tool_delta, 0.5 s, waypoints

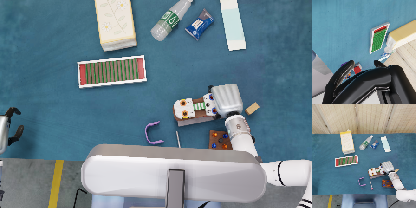R 191 1015 190, -45 89 -7, -14 1 99, 75, tips -28 89 128, -40 149 140, -43 79 92, -54 79 74, -68 84 61. L -414 930 127, 62 67 40, -7 -46 88, 34, tips 32 93 120, 53 124 136, 49 78 87, 63 78 74, 72 83 55. Camera 1117, 0 98 19, 100 0 0

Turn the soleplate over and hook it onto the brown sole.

R503497502502500497479t500500500i500500500 L500500500500500500505i500500500r500500500
